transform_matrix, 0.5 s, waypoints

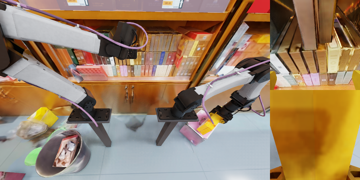R 76 -628 316, 3 2 -100, -84 -53 -3, 50. L 290 53 736, 95 2 -30, 0 -100 -7, 92. Camera -252 5 928, 73 -3 -69, -2 -100 1
right matrix: 0.535 -0.845 0.026 0.076 -0.845 -0.535 0.016 -0.628 0.000 -0.031 -1.000 0.316; gripper: 0.050
left matrix: 0.300 -0.005 0.954 0.290 -0.065 -0.998 0.015 0.053 0.952 -0.067 -0.299 0.736; gripper: 0.092

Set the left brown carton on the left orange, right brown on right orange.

right matrix: 0.544 -0.839 0.008 0.069 -0.839 -0.544 -0.007 -0.639 0.010 -0.003 -1.000 0.292; gripper: 0.009
left matrix: 0.276 -0.012 0.961 0.304 -0.022 -1.000 -0.006 0.045 0.961 -0.019 -0.276 0.749; gripper: 0.093
